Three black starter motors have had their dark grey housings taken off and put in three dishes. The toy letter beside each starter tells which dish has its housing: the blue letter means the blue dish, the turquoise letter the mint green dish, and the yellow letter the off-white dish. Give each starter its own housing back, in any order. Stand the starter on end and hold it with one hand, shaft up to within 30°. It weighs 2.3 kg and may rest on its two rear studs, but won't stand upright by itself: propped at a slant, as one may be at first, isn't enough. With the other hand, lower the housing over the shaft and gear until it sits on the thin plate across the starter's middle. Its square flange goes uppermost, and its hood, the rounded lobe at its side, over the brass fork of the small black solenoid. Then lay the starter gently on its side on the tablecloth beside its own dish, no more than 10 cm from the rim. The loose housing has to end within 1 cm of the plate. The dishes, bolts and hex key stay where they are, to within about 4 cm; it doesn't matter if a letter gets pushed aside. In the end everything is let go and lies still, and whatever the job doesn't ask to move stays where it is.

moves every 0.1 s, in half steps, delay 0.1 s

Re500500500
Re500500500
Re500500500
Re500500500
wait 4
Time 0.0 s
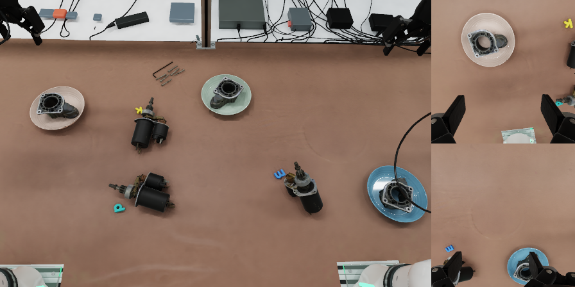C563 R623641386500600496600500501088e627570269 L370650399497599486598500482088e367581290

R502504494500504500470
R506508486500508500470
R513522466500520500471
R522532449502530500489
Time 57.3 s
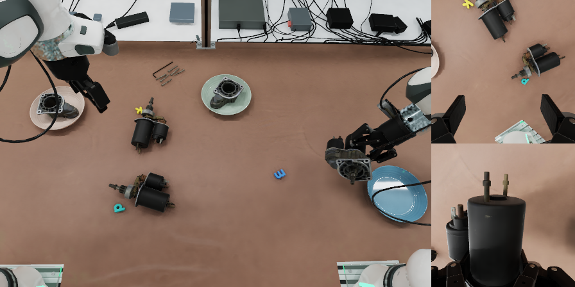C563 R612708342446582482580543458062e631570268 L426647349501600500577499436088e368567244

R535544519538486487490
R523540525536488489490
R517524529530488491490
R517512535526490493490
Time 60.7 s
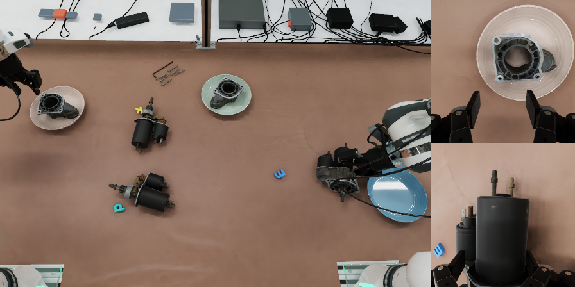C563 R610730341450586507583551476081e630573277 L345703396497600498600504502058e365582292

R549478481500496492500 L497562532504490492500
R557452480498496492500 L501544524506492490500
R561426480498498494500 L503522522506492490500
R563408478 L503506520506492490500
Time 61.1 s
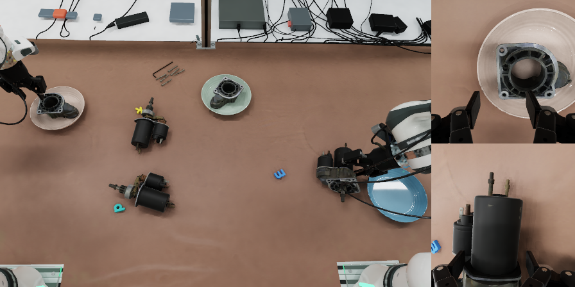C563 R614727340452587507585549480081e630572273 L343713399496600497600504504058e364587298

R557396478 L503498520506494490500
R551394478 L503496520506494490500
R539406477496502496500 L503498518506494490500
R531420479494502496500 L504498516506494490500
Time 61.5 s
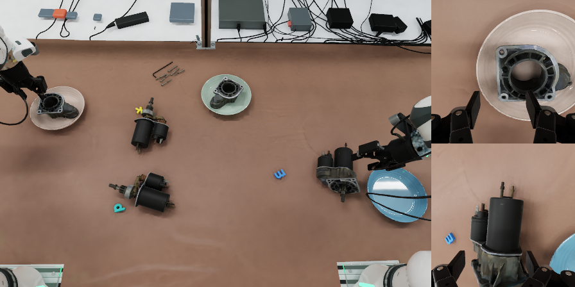C563 R619712340451587508585549481081e629568257 L344713399497600498600503505058e364587298

R527446479494502494500 L500500514504496492500
R529468481492504494500 L498502510
R531490483492504494500 L498502506
R530504485492504494500 L500504504
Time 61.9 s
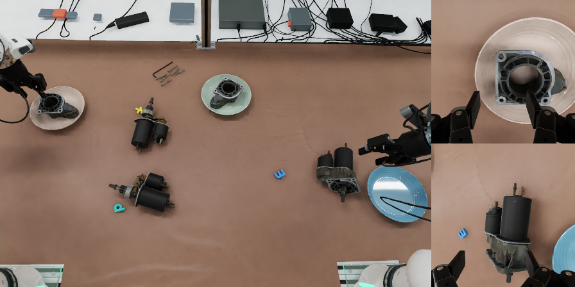C563 R619701339451587509585550481081e627568245 L344713401500600500600500508058e363587299

R530510485492502494500 L502504502
R530510487492502494500
R530510489492502494500
R532508489492502494500
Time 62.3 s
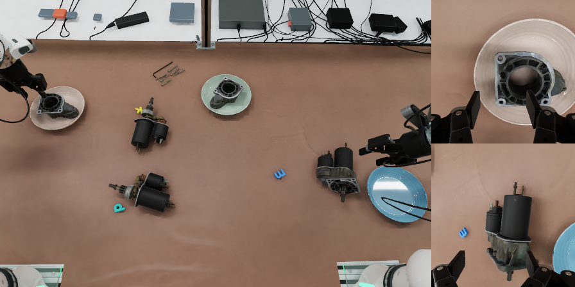C563 R619701338451587508585550481081e626568244 L344713401501600500600499507058e363588299

R526508491494502496500
R518506495
R508504498
hold
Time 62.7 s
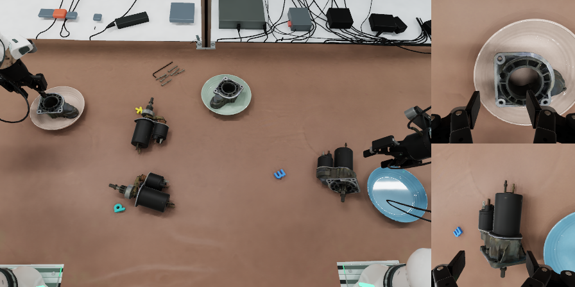C563 R623702337453588507585548479081e626568244 L344713401501600500600499507058e363588299

hold
R498502504
R498502504
R498502504
R498502504
R498502504
R498502504
R498502504
R498502504
R498502504
R498502504
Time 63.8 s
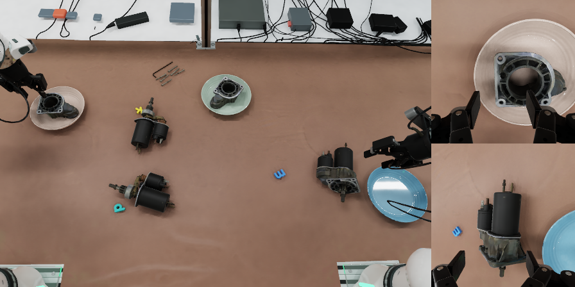C563 R623702337453588507585547479081e627568244 L344713401501600500600499507058e363588299

hold
hold
hold
hold
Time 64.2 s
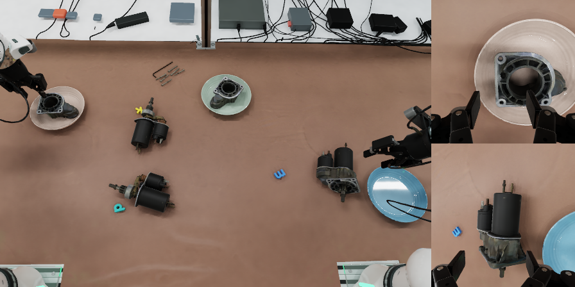C563 R623702337453588506585547479081e627568245 L344713401501600500600499507058e363588299

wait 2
L500508500
L498518500
L496544500
L494570500
L496584500
L496590498
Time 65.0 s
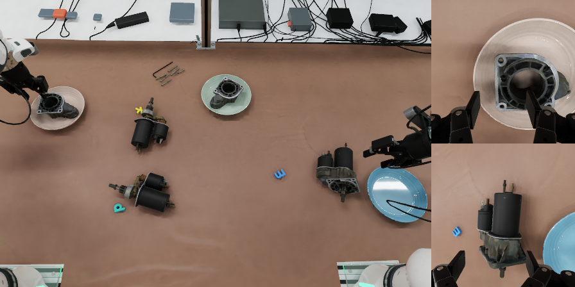C563 R623702337453588506585547479081e627568245 L343718401500600500600500507058e363589301

L498572500
L500552500
L504528502
L504512504
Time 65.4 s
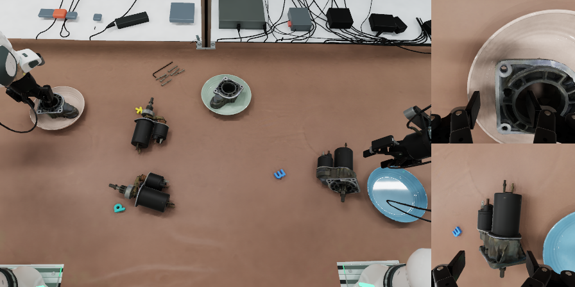C563 R623702337453588506585547479081e627568245 L342728401499600499600501507058e363594305

L506504504502500498460
L506504504502500498460
L506504504502500498460
L506504502500500498460
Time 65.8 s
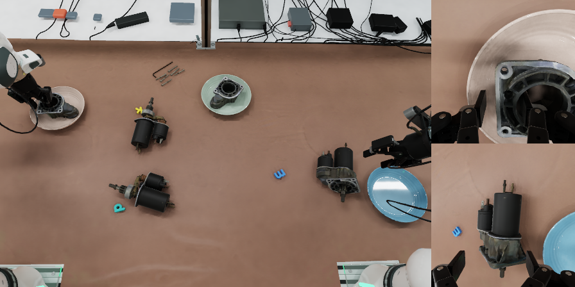C563 R623702337453588506585547479081e627568245 L343729401499600500600501507037e363594306

L502504500500500498471
L500504498500498498474
L500504498500500498474
L500504498500500498474
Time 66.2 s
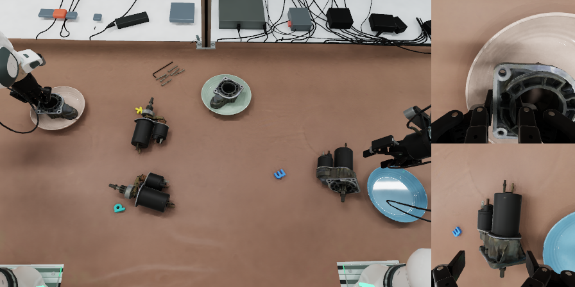C563 R623702337453588506585547479081e627568245 L343729401500600500600500507026e363594305

L500504498
L500504498
L500504498
L500504498
L500492498
L500480498
L502446498
L502410498
L510360494498504500490
L516320488498508500490
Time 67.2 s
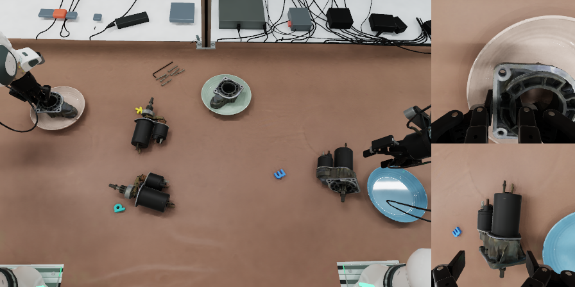C563 R623702337453588506586547479081e627568245 L343725402500600500600500507026e363592304

L529310479498512502490
L539318469498516504490
L565360452498518506490
L588402441498518508490
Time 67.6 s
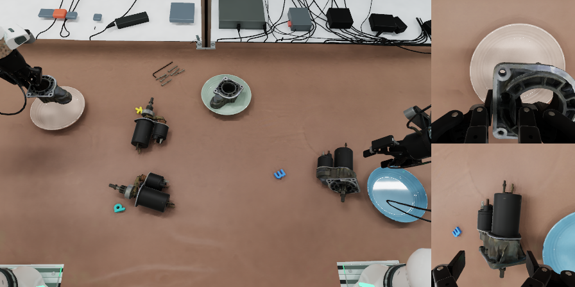C563 R623702337453588506586547479081e627568245 L349701402504600501600496502026e364584294

L620446426498520508490
L643472412498520508490
L655482405498518510490
L657480405500516510490
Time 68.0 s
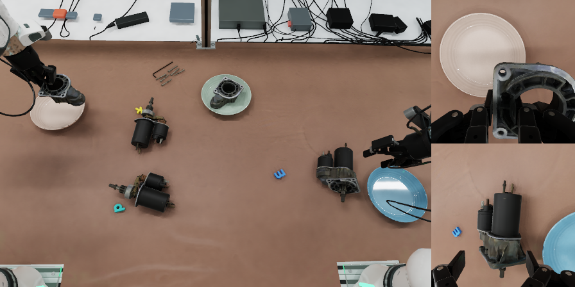C563 R623702337453588506586547479081e627568245 L369694395505600499599495491026e368578286

L655478409504516510490
L651476412506516510490
L647476416506516510490
L647476418506516510490
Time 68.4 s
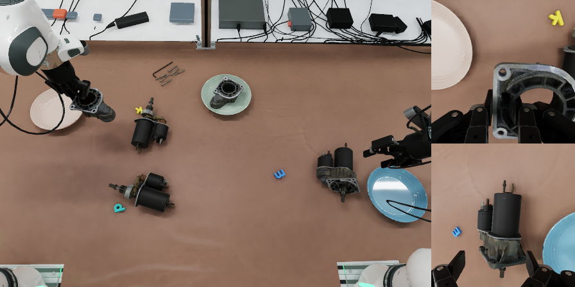C563 R623702337453588506586547479081e627568245 L397695382504600497598495480026e373575279

L646476422508516510490
L646476424508516508490
L646478426508516508490
L646478428508516508490
